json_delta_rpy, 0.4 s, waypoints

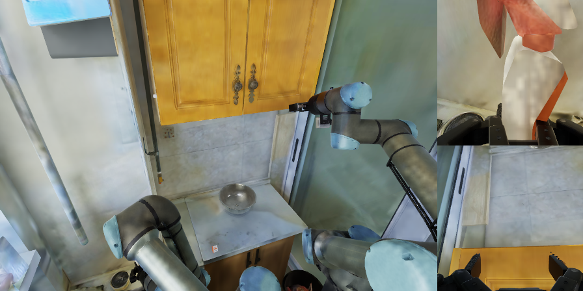R 419 -190 754, 89 -16 -44, 18 98 0, 88. L 409 568 104, 85 31 -43, 31 -95 -7, 33. Camera -269 436 1055, 82 -31 -49, -35 -94 0

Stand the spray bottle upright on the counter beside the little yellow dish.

{"right": {"position": {"x": 0.1, "y": 0.0, "z": 0.0}, "rotation": {"roll": 0.0, "pitch": 0.1, "yaw": 0.0}}, "left": {"position": {"x": 0.1, "y": -0.4, "z": -6.7}, "grip": 0.00}}
